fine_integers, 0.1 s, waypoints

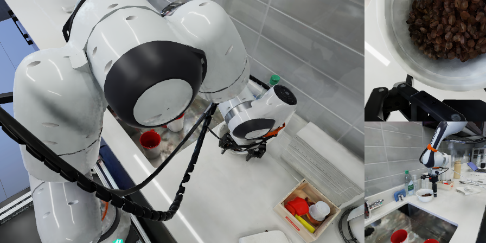R 479 -62 31, -15 12 -98, 65 -73 -19, 88. Camera 90 -270 805, 34 47 -82, 81 -59 0
47891,-6204,3056,-27763,-10594,1444,8760

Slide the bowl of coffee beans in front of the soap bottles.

48455,-5630,2906,-27524,-10625,1245,8756
